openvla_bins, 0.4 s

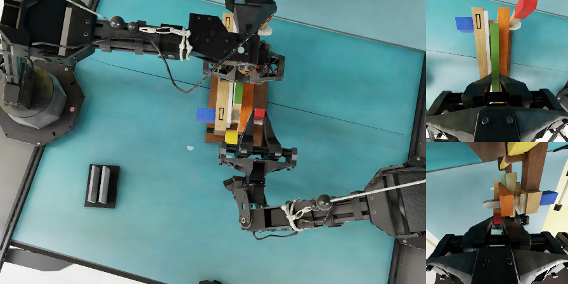R 92 -50 841, 6 -98 21, -99 -9 -12, 18. L 56 -144 864, 1 -2 100, 100 9 -1, 15. Camera 979, 0 -23 -97

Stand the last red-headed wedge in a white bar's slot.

127 127 121 132 128 125 127 128 128 128 128 129 128 0
